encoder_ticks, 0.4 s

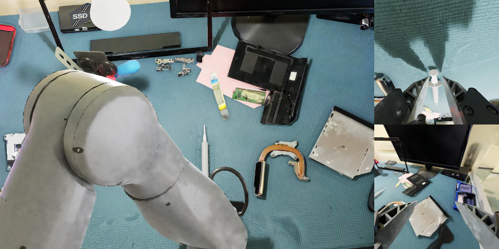R joints -15 22 -21 -111 71 0 19, 350 -400 155, 74 32 -59, 38 -93 -2, 78. L joints 166 108 -130 -115 -12 40 -35, 244 -40 23, 35 0 -94, 1 100 1, 27. Camera 152 -7 958, 25 1 -97, 2 -100 0
1876,2297,1813,790,2854,2044,2265,78,3935,3278,571,741,1912,2506,1654,27

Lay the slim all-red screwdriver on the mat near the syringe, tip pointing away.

1876,2297,1813,790,2854,2044,2265,78,3861,3110,478,666,1802,2556,1625,23
